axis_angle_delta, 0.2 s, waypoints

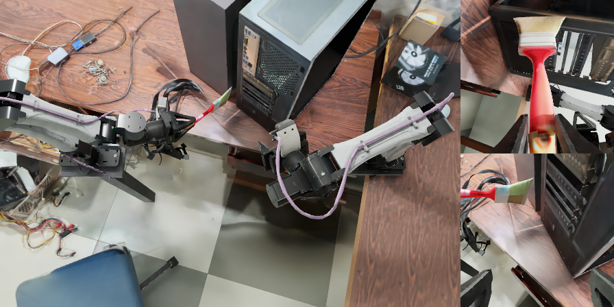R -5 -117 223, 77 39 -51, 45 -89 0, 74. L 72 122 159, 38 -88 -28, 22 -20 95, 19. Camera -287 -6 979, 30 1 -95, 1 -100 -1

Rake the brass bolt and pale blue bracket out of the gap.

right position: 0.0 0.1 -0.1; rotation: -0.94 -0.18 0.27 0.4; gripper: 7.5
left position: 0.4 -0.5 0.0; rotation: -0.71 0.67 -0.23 0.6; gripper: 0.0
